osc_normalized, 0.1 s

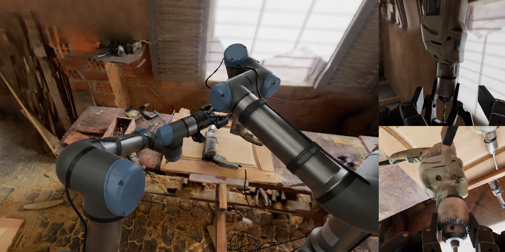R 614 -238 444, 38 -32 -87, 62 78 -1, 36. L 568 -166 416, 54 -84 -1, 84 53 -9, 67. Camera -111 2 995, 70 -1 -71, 2 -100 3

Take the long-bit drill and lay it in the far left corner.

[0.000, 0.000, 0.000, 0.000, 0.000, 0.000, 1.00, 0.000, 0.000, 0.002, 0.000, 0.000, 0.000, -0.54]
